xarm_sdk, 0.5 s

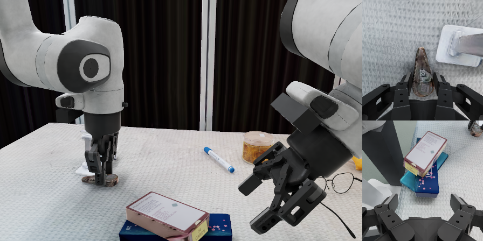R 263 -88 79, -7 66 -75, 99 10 0, 85. L 425 216 25, 0 7 -100, 100 2 0, 35. Camera -101 -28 333, 94 12 -31, 13 -99 0
right.set_servo_cartesian([263.2, -88.3, 79.1, -179.9, -41.5, 95.9])
right.set_gripper_position(849)
left.set_servo_cartesian([425.2, 216.0, 24.5, 179.9, -4.0, 90.9])
left.set_gripper_position(349)

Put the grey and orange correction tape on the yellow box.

right.set_servo_cartesian([263.1, -88.2, 79.1, -180.0, -41.5, 96.0])
right.set_gripper_position(850)
left.set_servo_cartesian([426.4, 215.9, 41.1, 180.1, -3.9, 90.7])
left.set_gripper_position(0)
